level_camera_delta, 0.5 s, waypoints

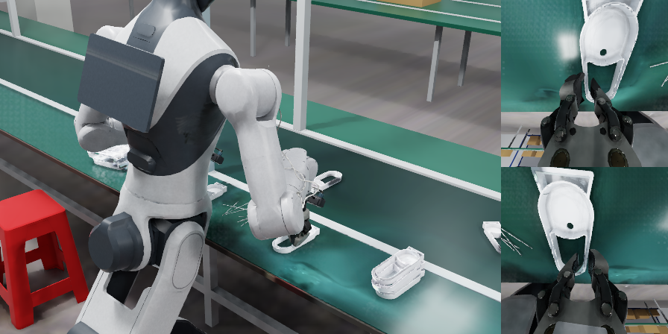R 135 992 1554, 3 100 2, 76 -1 -65, 18. L -187 990 1859, -1 100 2, 71 2 -71, 10. Camera 1011, 0 43 90, 100 0 0

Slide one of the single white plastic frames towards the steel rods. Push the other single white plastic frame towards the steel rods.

R462500566501463501489 L569502464498538499499
